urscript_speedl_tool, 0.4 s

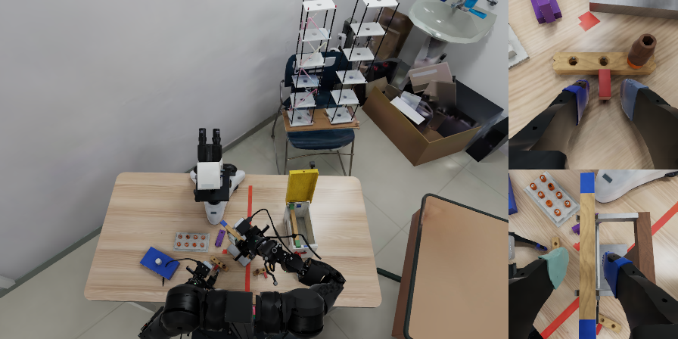R -44 1085 380, -51 71 48, 69 1 72, 31. L -156 1310 322, 49 57 66, 80 0 -59, 27. Camera 1325, 1 85 52, 100 -1 0

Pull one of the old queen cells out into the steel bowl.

speedl(in_tool([0.000, 0.000, 0.000, 0.00, 0.00, 0.00]), a=5) # right
rq_move(174) # right
speedl(in_tool([0.000, -0.003, 0.001, 0.02, 0.00, 0.00]), a=5) # left
rq_move(255) # left
